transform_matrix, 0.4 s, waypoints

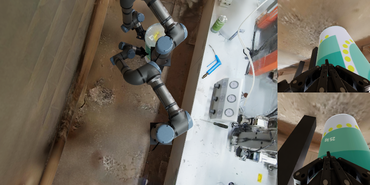R -95 460 -334, 77 2 -63, -14 98 -14, 0. L -123 606 -331, 43 -52 -73, 77 64 -1, 0. Camera -165 -284 1435, 0 20 -98, 100 2 0
right matrix: -0.618 -0.139 0.774 -0.095 -0.199 0.980 0.017 0.460 -0.761 -0.143 -0.633 -0.334; gripper: 0.000
left matrix: -0.478 0.766 0.430 -0.123 0.558 0.643 -0.525 0.606 -0.678 -0.011 -0.735 -0.331; gripper: 0.000

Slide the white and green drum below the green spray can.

right matrix: -0.631 -0.127 0.765 -0.072 -0.208 0.978 -0.009 0.463 -0.747 -0.164 -0.644 -0.326
left matrix: -0.476 0.765 0.434 -0.102 0.557 0.644 -0.525 0.607 -0.681 -0.008 -0.732 -0.324
